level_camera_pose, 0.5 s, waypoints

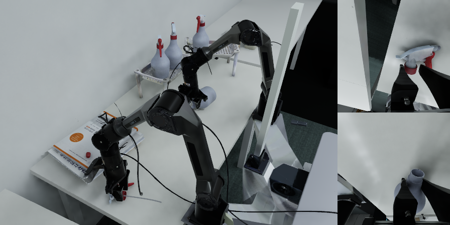R 113 784 1062, 17 97 19, -76 1 65, 36. L -156 804 600, 11 98 -18, 23 15 96, 39. Camera 834, 0 62 79, 100 0 0
R528696515517597519424501565036 L461701400511598482523515596039

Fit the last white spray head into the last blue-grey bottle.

R528696515517597519424501565000 L461703399512598481522516596032
